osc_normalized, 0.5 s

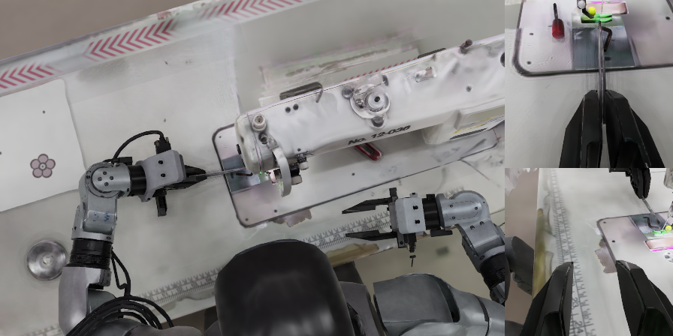R 115 -140 69, 16 95 -27, 99 -17 0, 30. L 260 73 24, -9 -84 -53, -100 9 3, 4. Camera 111 23 901, 16 -4 -99, -27 -96 0

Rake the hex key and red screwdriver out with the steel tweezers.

[-0.002, -0.002, -0.003, 0.014, -0.001, 0.008, 0.27, 0.004, 0.004, -0.007, 0.000, 0.000, 0.000, 1.00]
